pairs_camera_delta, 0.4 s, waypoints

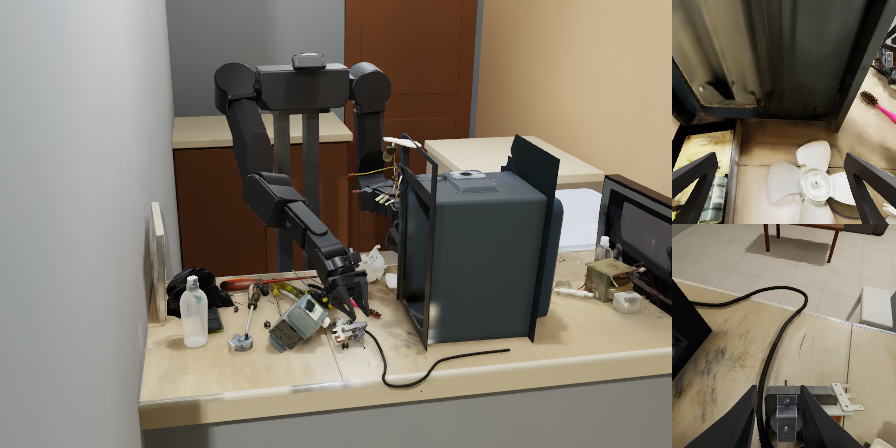R 54 201 1620, 42 76 -50, -87 18 -45, 32. L 222 70 1921, 20 65 -73, -98 9 -19, 99. Camera 816, 0 -94 -34

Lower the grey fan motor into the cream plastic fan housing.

R: position x=-5 y=+11 z=+8 rotation rx=+0.8 ry=+0.2 rz=+0.6 grip=+1 | L: position x=-1 y=+2 z=+1
